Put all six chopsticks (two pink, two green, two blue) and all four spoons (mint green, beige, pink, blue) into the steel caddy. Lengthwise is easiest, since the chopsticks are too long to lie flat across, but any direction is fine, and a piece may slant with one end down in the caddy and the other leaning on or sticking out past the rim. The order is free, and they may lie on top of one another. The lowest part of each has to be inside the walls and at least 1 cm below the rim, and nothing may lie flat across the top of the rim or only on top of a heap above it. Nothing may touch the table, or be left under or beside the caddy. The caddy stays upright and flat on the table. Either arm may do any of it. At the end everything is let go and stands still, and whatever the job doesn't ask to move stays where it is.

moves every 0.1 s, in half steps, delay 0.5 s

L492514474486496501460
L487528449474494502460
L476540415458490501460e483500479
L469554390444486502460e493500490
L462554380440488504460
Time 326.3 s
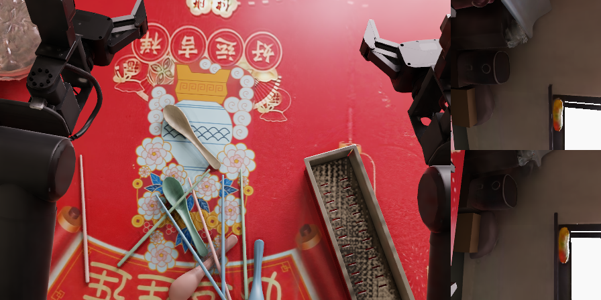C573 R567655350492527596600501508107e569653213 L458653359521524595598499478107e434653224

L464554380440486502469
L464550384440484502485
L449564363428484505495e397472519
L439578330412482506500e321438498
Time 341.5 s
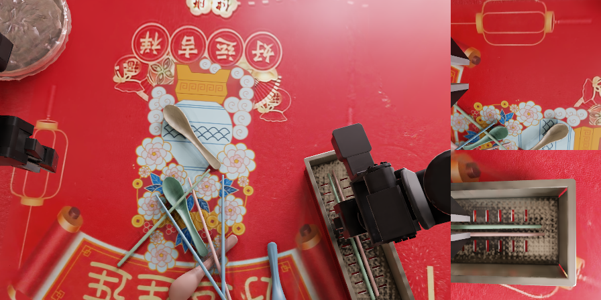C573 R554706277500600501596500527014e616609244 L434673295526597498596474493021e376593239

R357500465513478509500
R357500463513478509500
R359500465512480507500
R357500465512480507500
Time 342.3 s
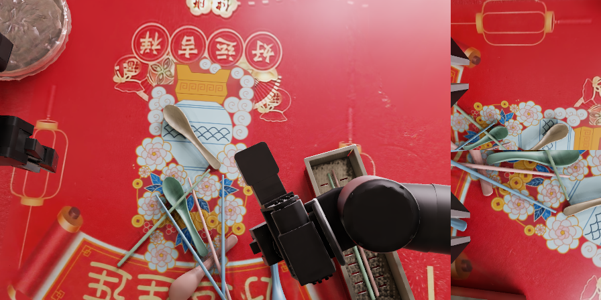C573 R515693271492598516589500545022e601618254 L434673295526597498596474493021e376593239

R490522497
R496508496
hold
hold
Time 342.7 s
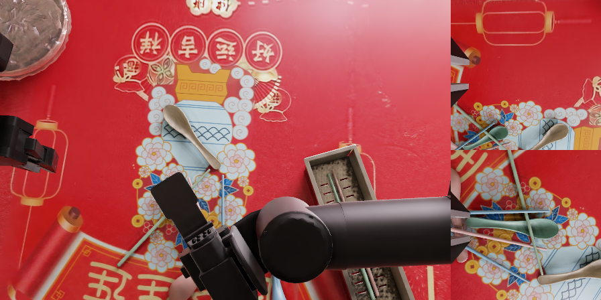C573 R491694266485596523584500555022e582626259 L434673295526597498596474493021e376593239

hold
R498518498
R498536498
R502540496
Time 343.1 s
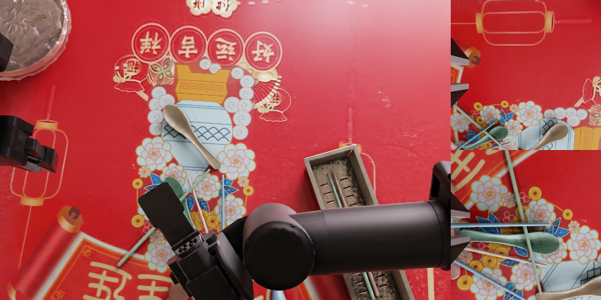C573 R488698265485596523583500556022e579628259 L434673295526597498596474493021e376593239

R502534498
R502518498500500500478
R502506498500500500478
R500500500500498500488
hold
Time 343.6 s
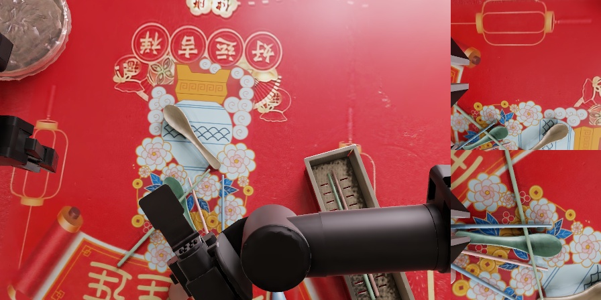C573 R487702265484596523583500556022e578629258 L434673295526597498596474493021e376593239

hold
hold
R500478500
R500456500
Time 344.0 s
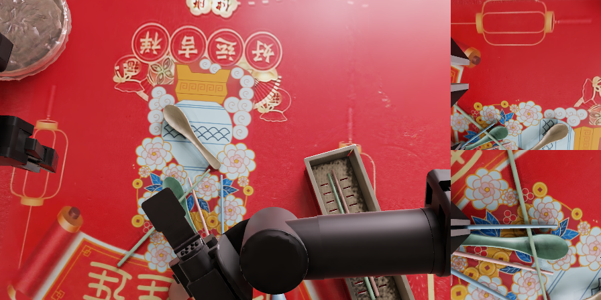C573 R488706265484596523583500556004e578630258 L434673295526597498596474493021e376593239

R508432505
R521424509
R527448510
R529474510
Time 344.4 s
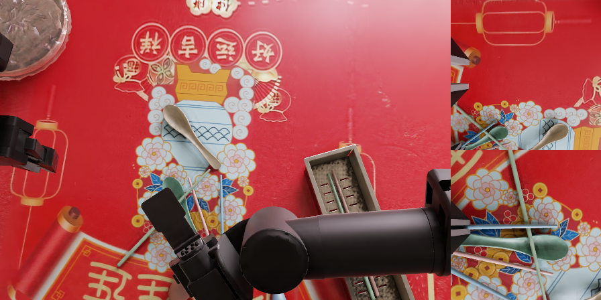C573 R488705265484596523582500557004e578630258 L434673295526597498596474493021e376593239

R520490505e519480509
R504494504e505484510
hold
hold
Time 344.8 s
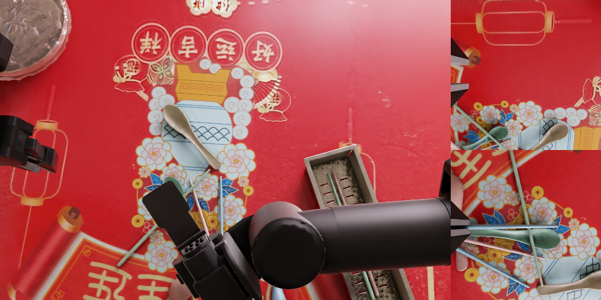C573 R491693265485596523582500557004e582626260 L434673295526597498596474493021e376593239

hold
hold
R522500503500504500497
R546500505500508500497
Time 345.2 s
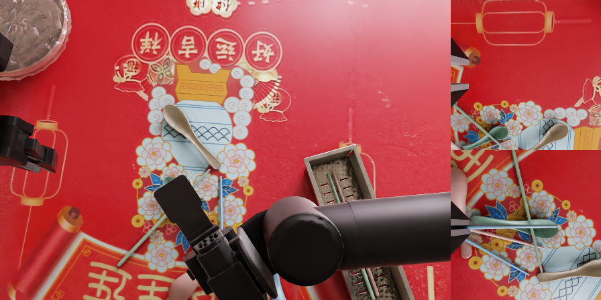C573 R494691266484596523582500557004e586623261 L434673295526597498596474493021e376593239

R585500510500512500497
R609498511500516500497
R625498516500518498497
R625498516500518500497
R629496518502518500497
R631496517502518500497
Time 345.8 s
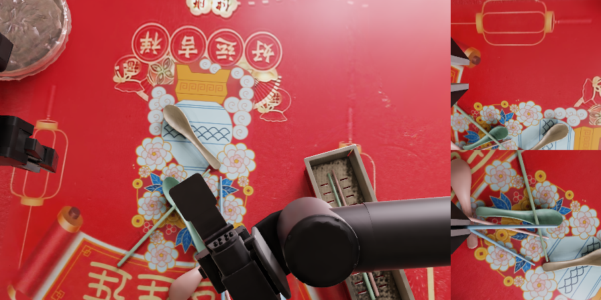C573 R501691267485596523584500554004e592621258 L434673295526597498596474493021e376593239

R629496518502518498497
R629496518502520498497
R605510515502516498497
R587524512502512498497
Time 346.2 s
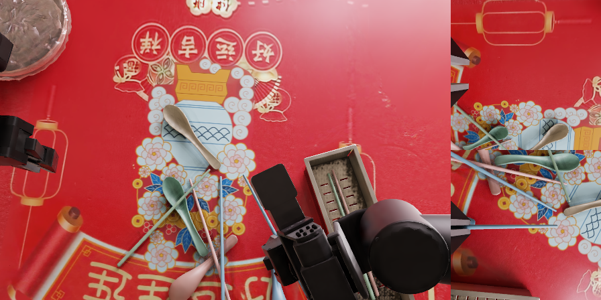C573 R525691269487596525590501544004e612613246 L434673295526597498596474493021e376593239

R550548505500506498497
R526564498
R506558494
R504546494e492526499
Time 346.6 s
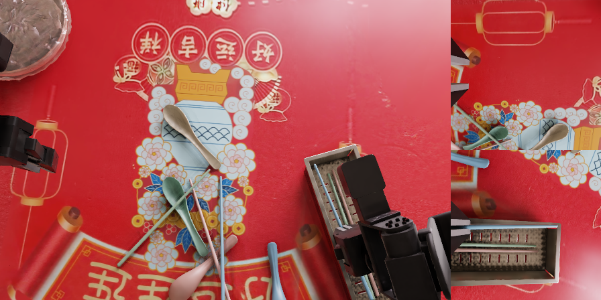C573 R550691272490596527595501532004e626602232 L434673295526597498596474493021e376593239

R502524498e496518494
R502508498
hold
hold
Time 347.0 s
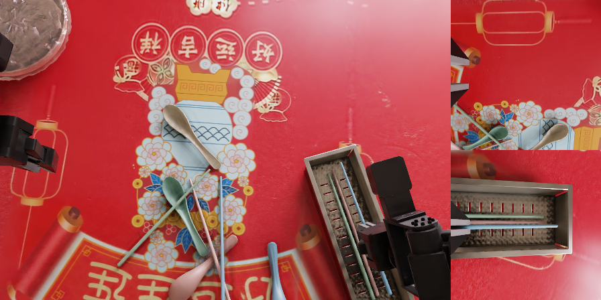C573 R559700273492596528596500528004e627601227 L434673295526597498596474493021e376593239

hold
hold
hold
hold
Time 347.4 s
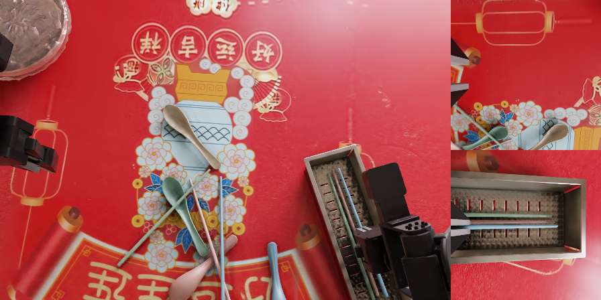C573 R559705273492596527596500528004e626604227 L434673295526597498596474493021e376593239

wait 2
R500500500500502500514
R500498500500502500513
R498474500500500502510
R498452502
R462440508498512502507
R424440509494524504507
R384464508493532511500
R372490508493538511500
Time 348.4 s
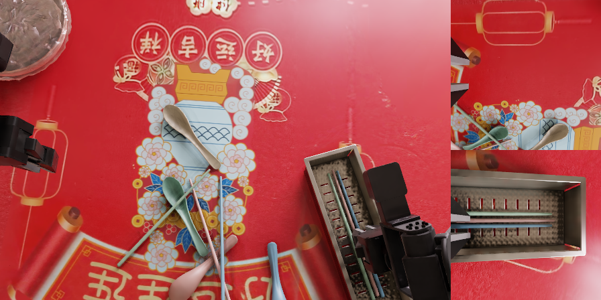C573 R560704272493596527596500528014e626604227 L434673295526597498596474493021e376593239

R366504501489538513500
R368506501489538513500e410598538
R368504501489540511500e398596531
R364504499487540513500
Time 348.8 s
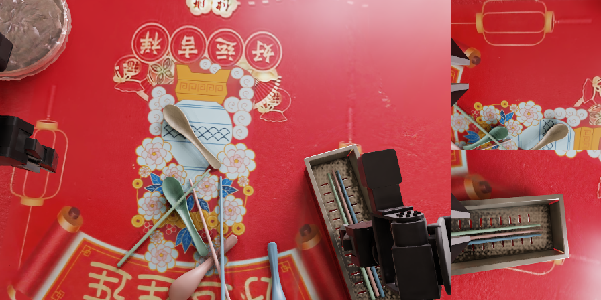C573 R550694274494597525599502515021e624605231 L434673295526597498596474493021e376593239

R366504501489540511500
R368504501489540511500
R368506499489540511500
R370506501489540511500
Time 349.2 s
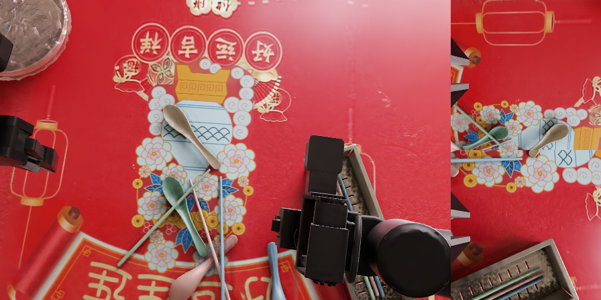C573 R524693276494598521598509485022e608622241 L434673295526597498596474493021e376593239

R386514501489534509500e383514520
R402524502490526507500
R440530504496516502500
R470532498496508500500
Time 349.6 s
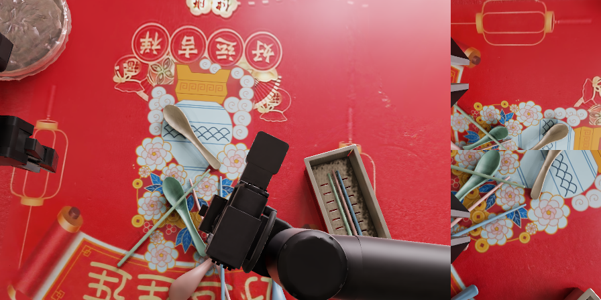C573 R497694277492598515588514455022e584637245 L434673295526597498596474493021e376593239

R492520499e489492511
R498506496e499490514
hold
hold
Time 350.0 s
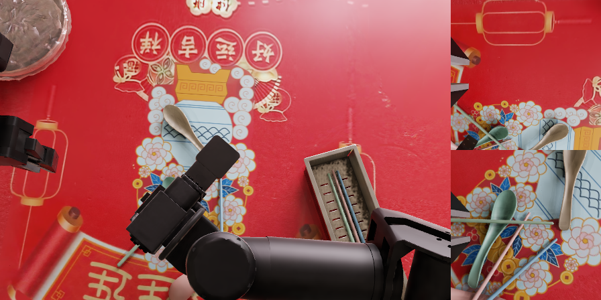C573 R476697278489599512575516436022e562641247 L434673295526597498596474493021e376593239

hold
hold
R496518498500502500500
R494534502500504502500
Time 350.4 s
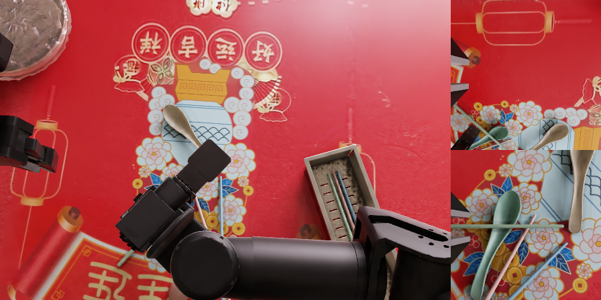C573 R473700278489599510573515433022e558641248 L434673295526597498596474493021e376593239

R496538500
R498534500e492496507
R498518500500500498478e495492512
R502504504502500498478
R500500502500500500488
hold
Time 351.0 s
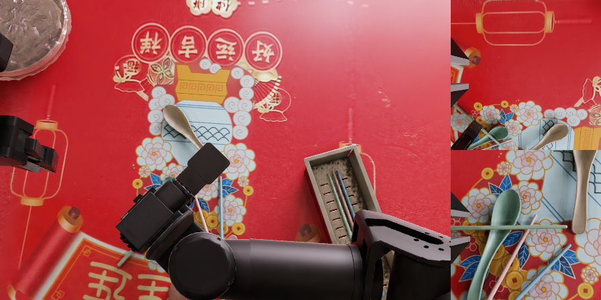C573 R472705279488599511572516433022e557642247 L434673295526597498596474493021e376593239

hold
hold
R504474500
R506450496
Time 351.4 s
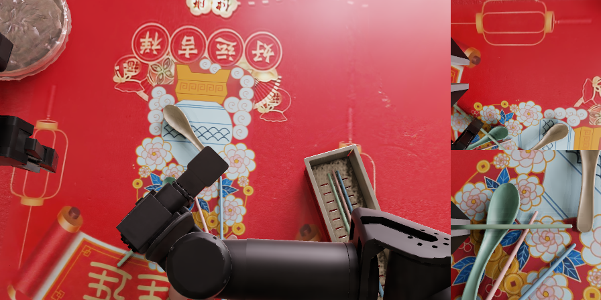C573 R472708278489599511572516432005e556641248 L434673295526597498596474493021e376593239

R516426497
R528414496
R530434502e537466542
R526458504e531464540
R518482505
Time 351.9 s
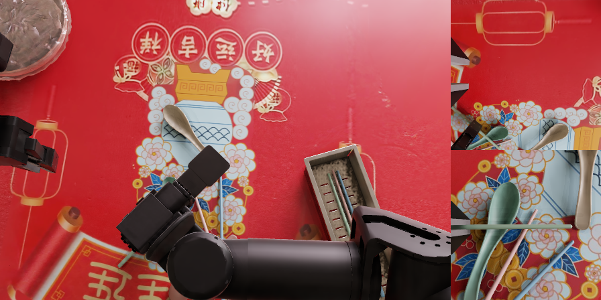C573 R473705278489599510572515432005e557640249 L434673295526597498596474493021e376593239

R506494500
hold
hold
hold
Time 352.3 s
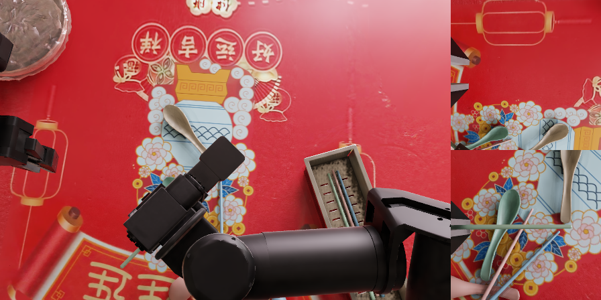C573 R478691277488599510571515432005e563637254 L434673295526597498596474493021e376593239

hold
R528502496500490498497
R556502494498478496497
R600502495496464494497
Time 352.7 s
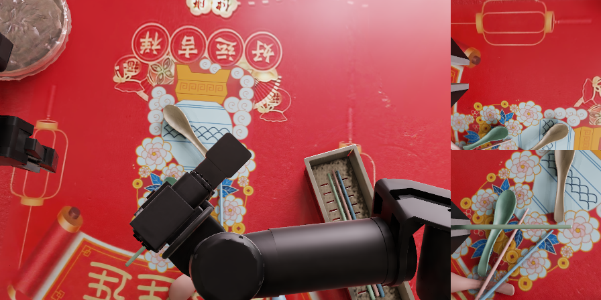C573 R480689277489599511572516432005e566634256 L434673295526597498596474493021e376593239

R626498494496454494497e637430513
R642496499498452494497e643410507
R644496499497448492497
R646498496495448490497
R644500497495448492497
R644500497495450492497
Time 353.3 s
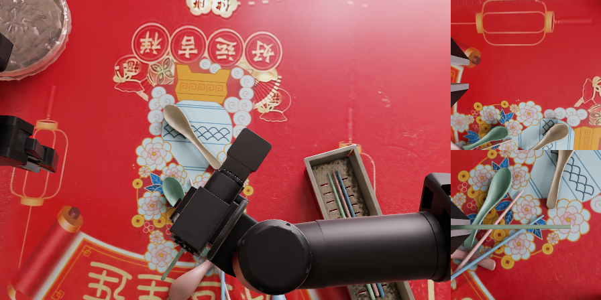C573 R494691275490599505585511448005e581629256 L434673295526597498596474493021e376593239

R646500496495452490497
R628510498497456492497
R610520499497464492497
R566546498498480494497
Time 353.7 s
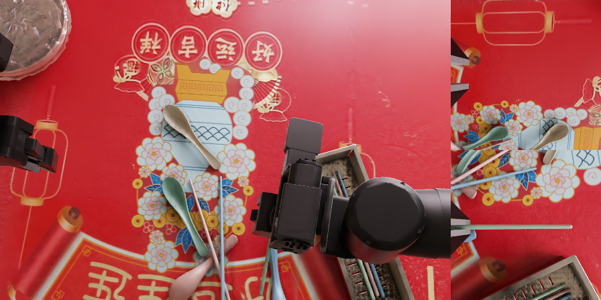C573 R523690273494600498599506485005e606612254 L434673295526597498596474493021e376593239

R530566502500492498497
R510564493e486534499
R503552492e488534499
R496526496
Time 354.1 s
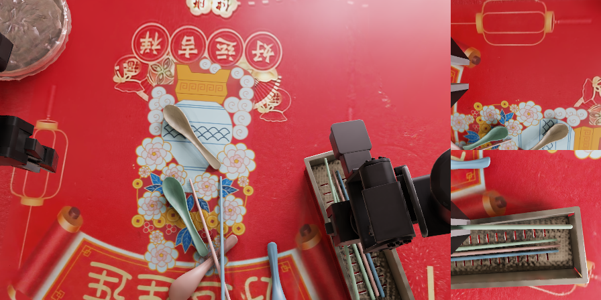C573 R550692271500600494598501520005e618600247 L434673295526597498596474493021e376593239

R496508500
hold
hold
hold
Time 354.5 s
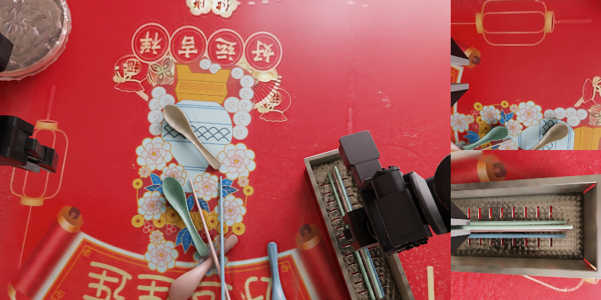C573 R557703271502600494596499527005e618602246 L434673295526597498596474493021e376593239

hold
hold
hold
hold
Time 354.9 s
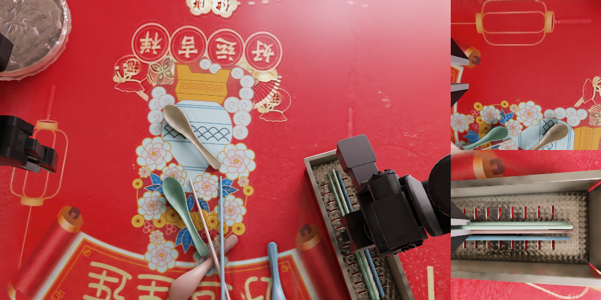C573 R556706271502600493596500527005e617604246 L434673295526597498596474493021e376593239

R500498500500500500514
R500498500500500500513
R500476500498500500509
R500452500
R467438514504504500507
R433436520506508500507
R395464525504510504505
R380492530504512504500
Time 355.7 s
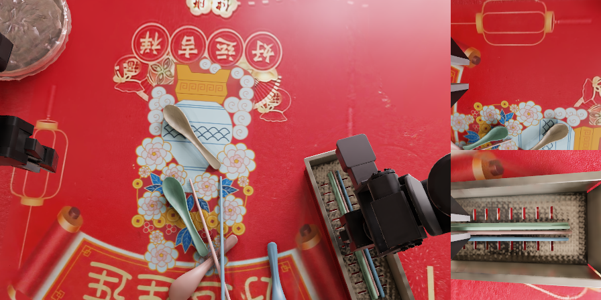C573 R556705270502600493596500527015e617604247 L434673295526597498596474493021e376593239

R373504526504514502500
R375504526504514500500
R373504526504514502500
R373506526504514502500
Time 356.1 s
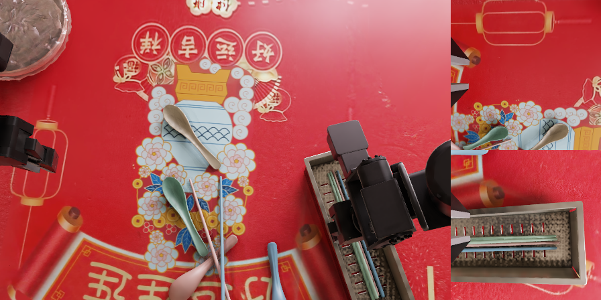C573 R547694273502600494598499522021e615603250 L434673295526597498596474493021e376593239

R391518521504512502500
R409528518504510502500
R449534511502508500500
R474534504e465502510
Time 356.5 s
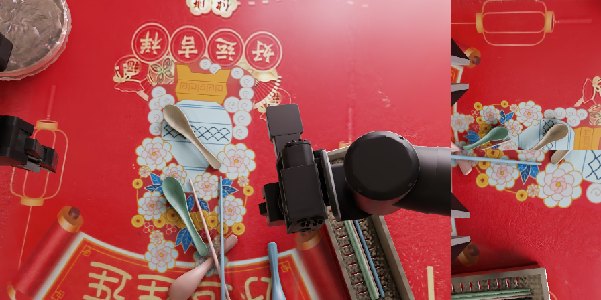C573 R522694280501600497599499512022e599611261 L434673295526597498596474493021e376593239

R496524500e485494509
R502508502
R504502502
hold
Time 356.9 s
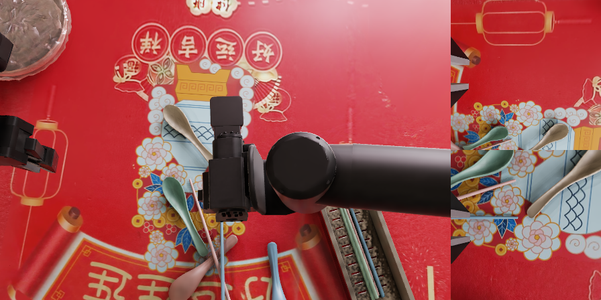C573 R501697284499600500600501503022e582617267 L434673295526597498596474493021e376593239

hold
hold
hold
hold
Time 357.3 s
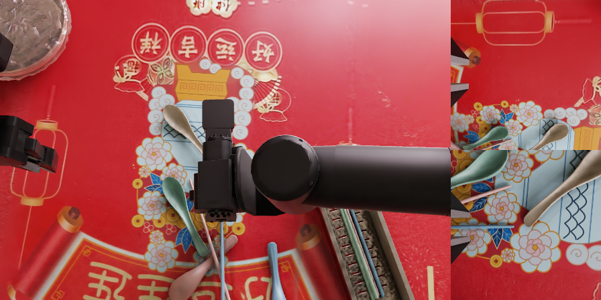C573 R499701285500600501600500502022e578617268 L434673295526597498596474493021e376593239

R500518500
R500538500500498500500
R502542498
R502538498
R500520498498500498478
R500508496498500498478
R498502500500500500488
R500500500
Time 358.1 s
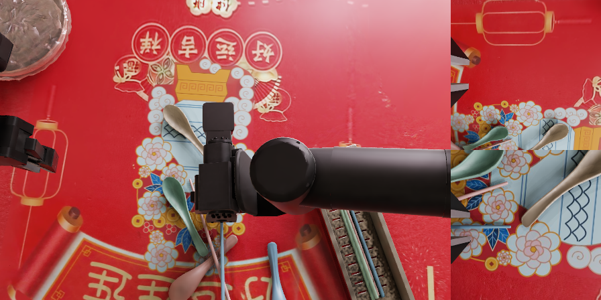C573 R499705285499600501600501503022e577618267 L434673295526597498596474493021e376593239

hold
hold
R500474500
R500448500
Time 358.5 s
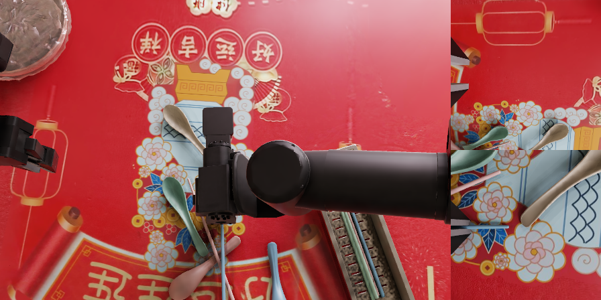C573 R499709285500600500600500503004e576620267 L434673295526597498596474493021e376593239

R508420503
R522408501
R528430500
R526456498e533458510
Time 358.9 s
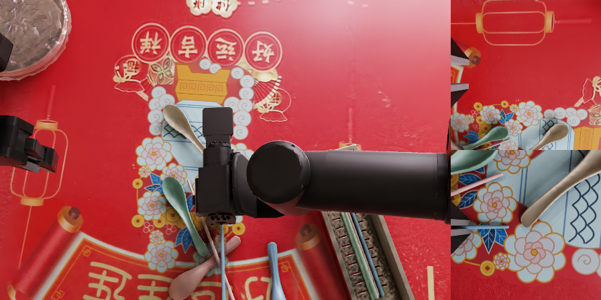C573 R499708284501600500600500503004e576619267 L434673295526597498596474493021e376593239

R516480499e517468509
R508492503
hold
hold
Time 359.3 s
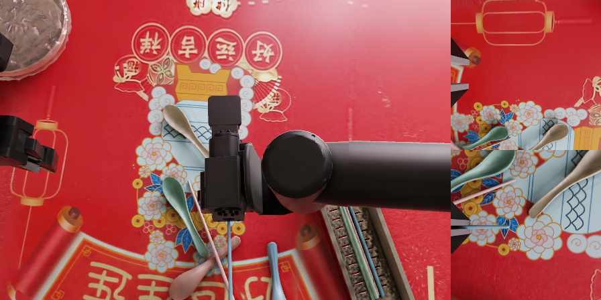C573 R502694284501600500600499503004e582614268 L434673295526597498596474493021e376593239

hold
hold
R526500502502494500498
R552500505502490500498
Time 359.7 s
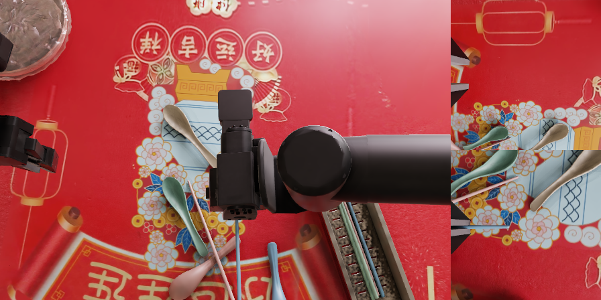C573 R505690283500600500600500503004e587609269 L434673295526597498596474493021e376593239

R595502508502488500498
R623502510504484500498
R639502511506482500498
R639500509506480500498
R621510508504484500498
R603520509502488500498
R560546504500494498498
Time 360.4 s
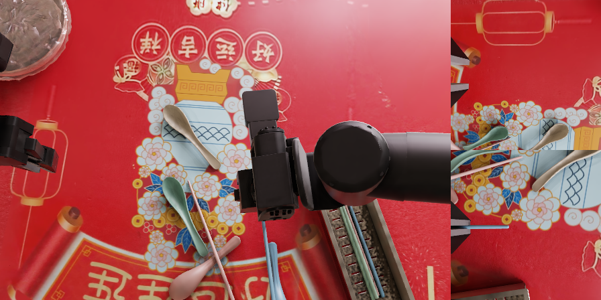C573 R519690284499600502599501511004e597605265 L434673295526597498596474493021e376593239

R528564502
R506562494
R504550496e490532497
R500528498e496522494
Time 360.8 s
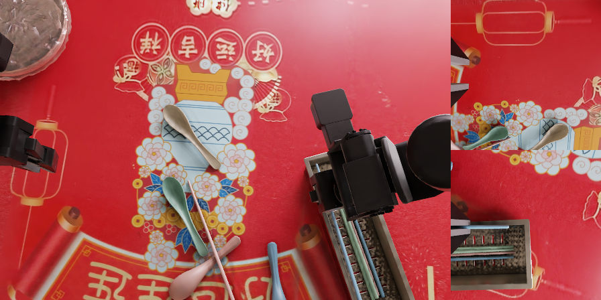C573 R544692286498600505597501525004e612598256 L434673295526597498596474493021e376593239

R498508496
hold
hold
hold
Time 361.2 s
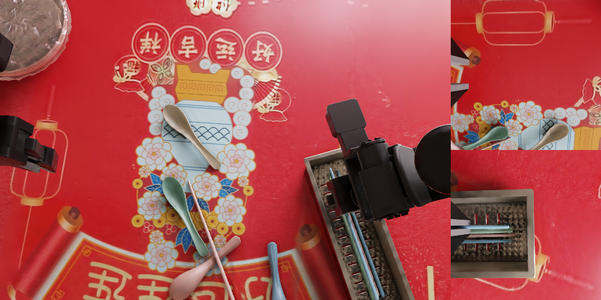C573 R550703287499600505596500526004e613600254 L434673295526597498596474493021e376593239

R498498502502498500514
R498500500502498500514
R500476500500500500510
R500452500
R469438486500498502507
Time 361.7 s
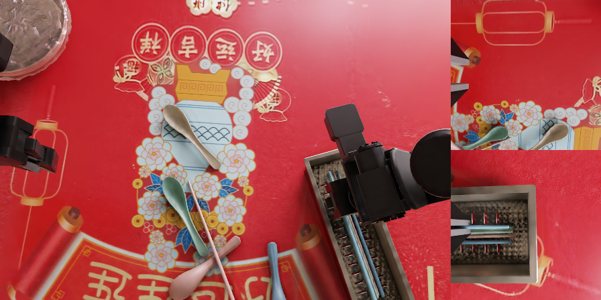C573 R550705286499600505597500526004e612603253 L434673295526597498596474493021e376593239

R437438462500496500507
R408466442500494500505
R393492431498492502500
R388504419494492502500
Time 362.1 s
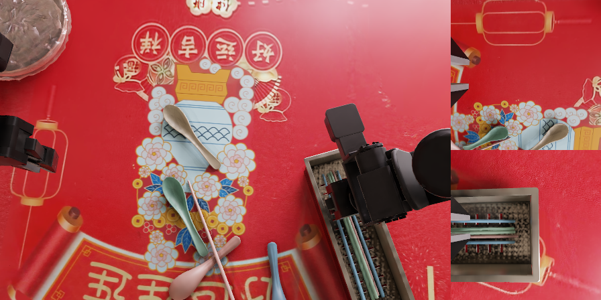C573 R550702286499600505596500526015e613602253 L434673295526597498596474493021e376593239

R390506417496494500500e435562524
R390508417496494500500e425564523
R388508417494492502500
R405516430496494500500
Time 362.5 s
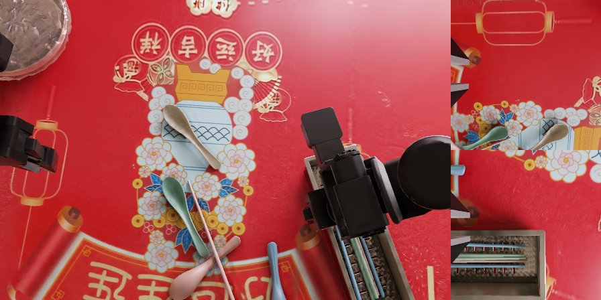C573 R537693278500600505596499528022e610602255 L434673295526597498596474493021e376593239

R420528439496494500500
R453536461e443518516
R479536479e465502516
R498522496
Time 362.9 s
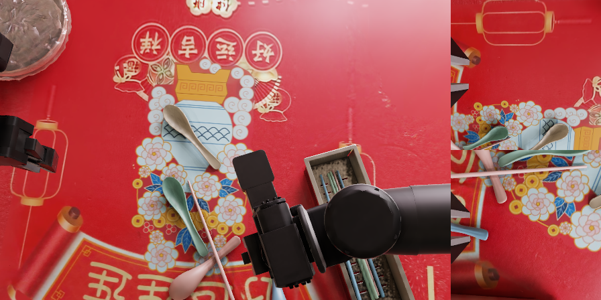C573 R515694263500600502595499531022e597613260 L434673295526597498596474493021e376593239

R500508498
hold
hold
R502518502502498500500
